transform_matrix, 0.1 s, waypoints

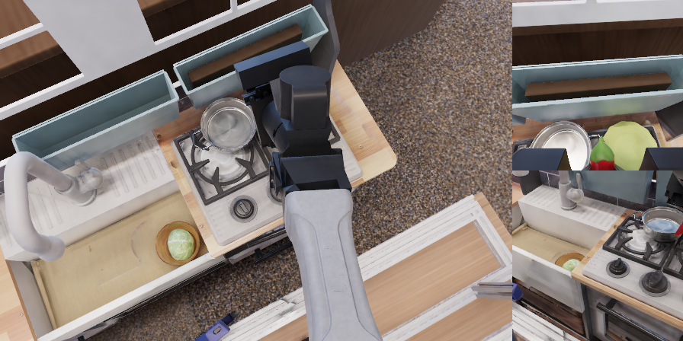R 377 -132 109, 78 -9 -62, -10 -99 2, 20. Camera 154 9 746, 22 -12 -97, -45 -89 1
matrix: 0.618 -0.103 0.780 0.377 -0.047 -0.994 -0.094 -0.132 0.785 0.022 -0.619 0.109; gripper: 0.020

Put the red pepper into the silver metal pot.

matrix: 0.508 -0.201 0.837 0.411 -0.108 -0.980 -0.169 -0.083 0.854 -0.005 -0.520 0.113; gripper: 0.000
